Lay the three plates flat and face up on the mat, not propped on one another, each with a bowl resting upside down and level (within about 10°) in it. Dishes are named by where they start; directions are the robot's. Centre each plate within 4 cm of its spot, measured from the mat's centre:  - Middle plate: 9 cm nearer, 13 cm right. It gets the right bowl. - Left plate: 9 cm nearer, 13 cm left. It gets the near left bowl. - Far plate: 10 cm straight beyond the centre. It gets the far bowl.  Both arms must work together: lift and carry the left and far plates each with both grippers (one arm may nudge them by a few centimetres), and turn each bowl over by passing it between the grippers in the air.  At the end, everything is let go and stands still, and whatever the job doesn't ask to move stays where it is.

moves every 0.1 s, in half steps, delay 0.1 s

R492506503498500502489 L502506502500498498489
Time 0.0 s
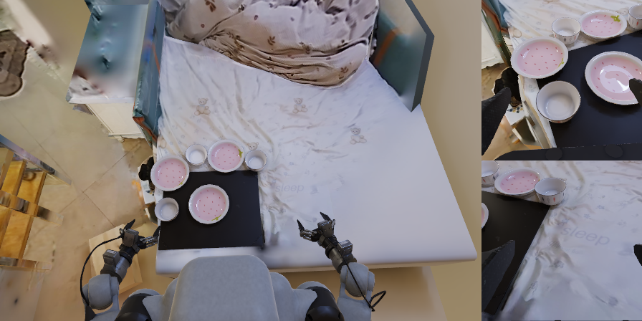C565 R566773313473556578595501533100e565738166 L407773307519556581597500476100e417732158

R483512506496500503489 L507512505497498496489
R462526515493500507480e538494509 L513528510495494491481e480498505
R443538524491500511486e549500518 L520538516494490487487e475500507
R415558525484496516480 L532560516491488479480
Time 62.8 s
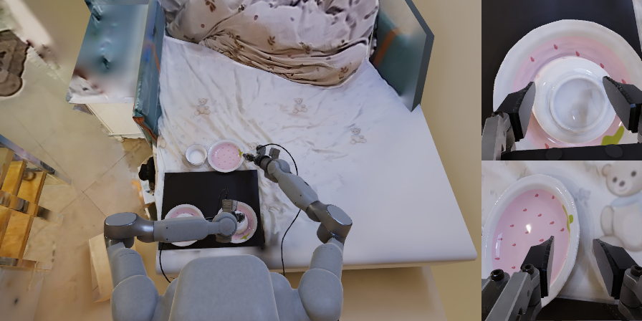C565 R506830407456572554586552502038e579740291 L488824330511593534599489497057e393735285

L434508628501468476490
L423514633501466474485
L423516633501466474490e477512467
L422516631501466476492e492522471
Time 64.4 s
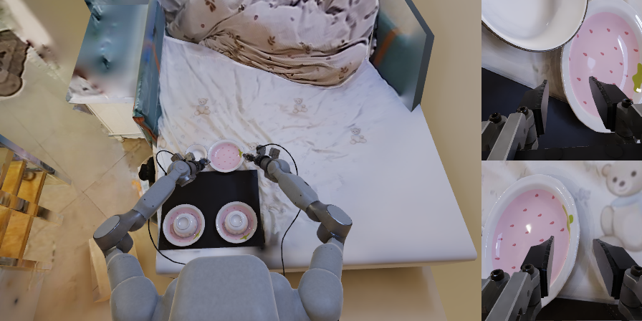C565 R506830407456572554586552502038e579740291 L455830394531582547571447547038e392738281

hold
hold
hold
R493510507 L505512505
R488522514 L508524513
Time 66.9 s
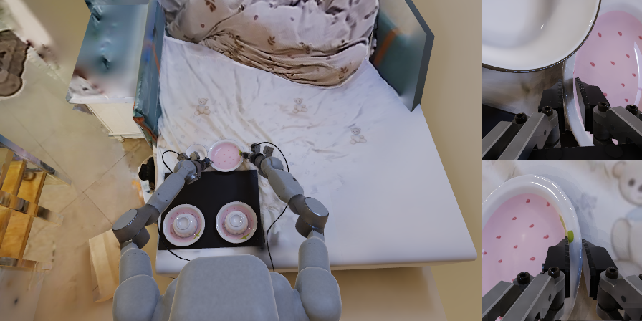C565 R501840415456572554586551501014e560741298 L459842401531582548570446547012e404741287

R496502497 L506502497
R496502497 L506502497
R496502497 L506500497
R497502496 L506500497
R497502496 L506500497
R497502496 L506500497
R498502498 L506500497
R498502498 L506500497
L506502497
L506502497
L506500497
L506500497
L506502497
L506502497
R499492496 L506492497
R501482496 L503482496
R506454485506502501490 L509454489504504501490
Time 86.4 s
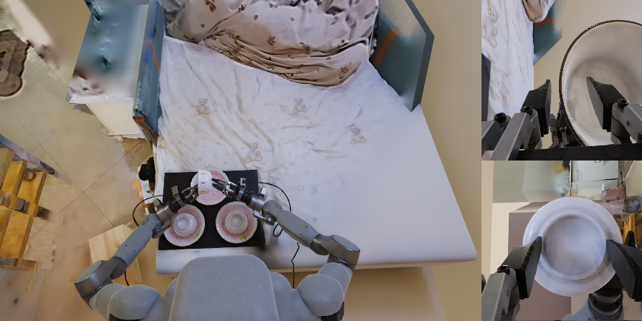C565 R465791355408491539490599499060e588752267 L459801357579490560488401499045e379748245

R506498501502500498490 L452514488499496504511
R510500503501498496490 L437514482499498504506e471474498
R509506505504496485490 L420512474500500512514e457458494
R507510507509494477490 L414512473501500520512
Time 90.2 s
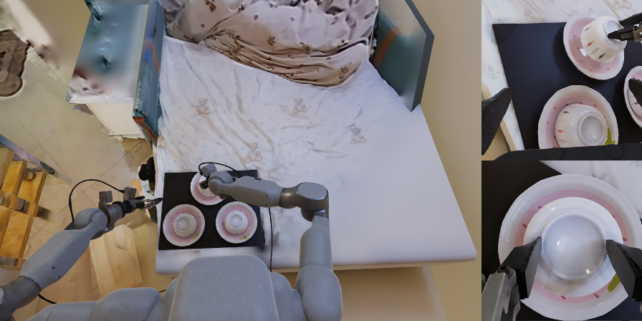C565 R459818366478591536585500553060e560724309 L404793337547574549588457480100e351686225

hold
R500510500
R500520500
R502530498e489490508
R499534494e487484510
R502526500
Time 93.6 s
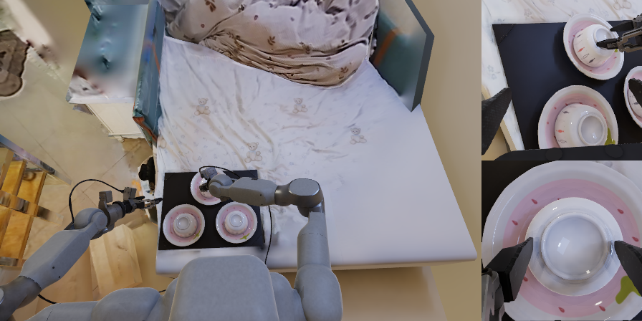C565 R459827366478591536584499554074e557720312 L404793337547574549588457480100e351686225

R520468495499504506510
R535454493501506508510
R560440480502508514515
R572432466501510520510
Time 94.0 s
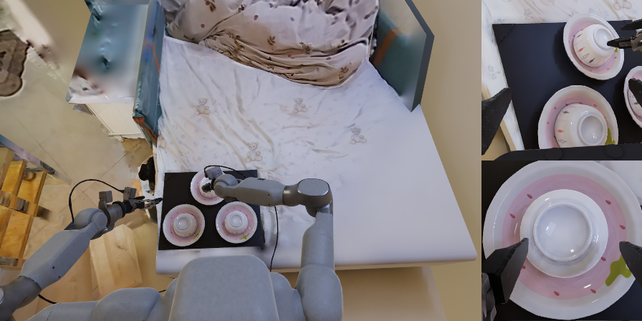C565 R466820363474589536586505550085e569718309 L404793337547574549588457480100e351686225

R597430457499514524513
R604430448497514527509
R612432443498516529508
R610434443500516528505e641478377
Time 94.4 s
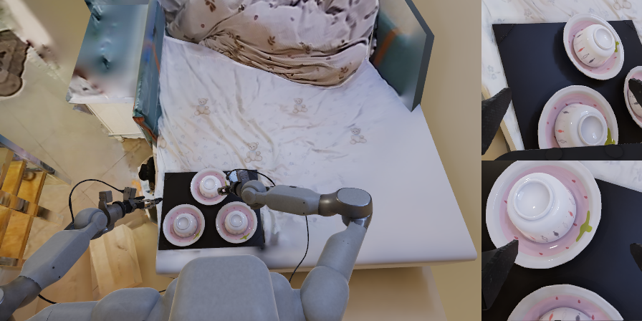C565 R488807355463584539589521539098e596712295 L404793337547574549588457480100e351686225

R607438442499514526500e627476364
R606440444497516527500
R589446456499514522500
R576458464500512518500
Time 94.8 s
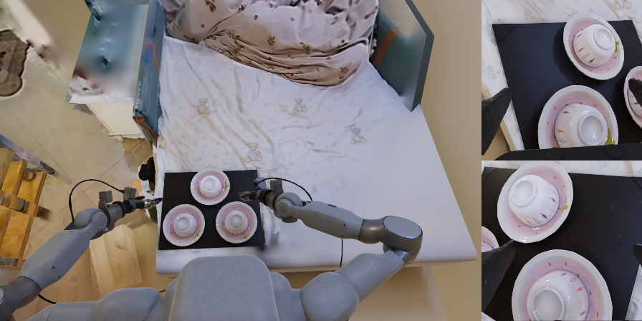C565 R510796344453577543588537530100e618705272 L404793337547574549588457480100e351686225

R547472476502506512500
R534482485501504506500
R511490494
R506496499
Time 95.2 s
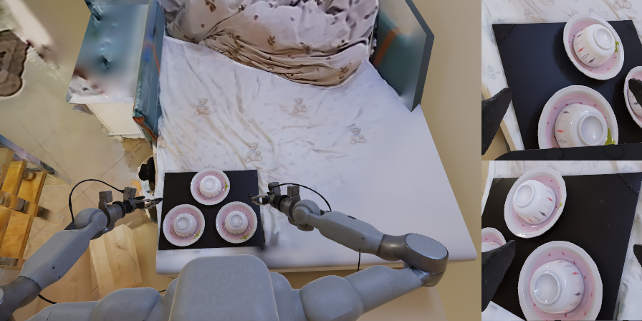C565 R517792341450574545587542527100e624700261 L404793337547574549588457480100e351686225

hold
hold
hold
hold
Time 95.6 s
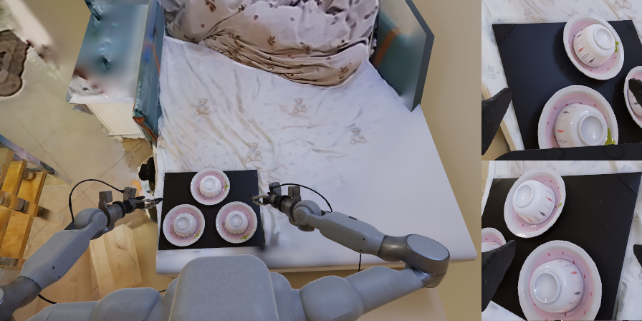C565 R517792341450574545587542527100e624699260 L404793337547574549588457480100e351686225

hold
hold
hold
hold
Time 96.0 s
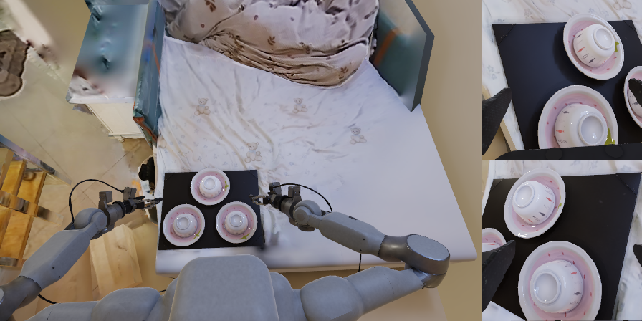C565 R517792341450574545587542527100e625699260 L404793337547574549588457480100e351686225

hold
hold
hold
hold
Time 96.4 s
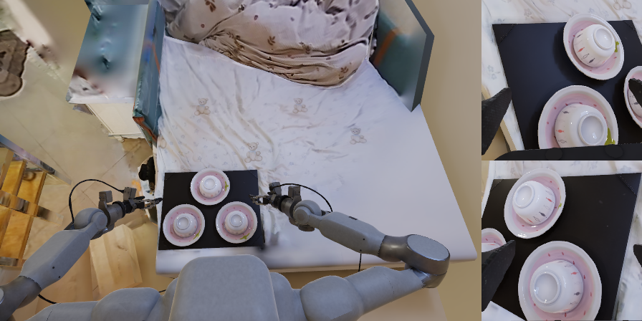C565 R517792341450574545587542527100e625699260 L404793337547574549588457480100e351686225

done
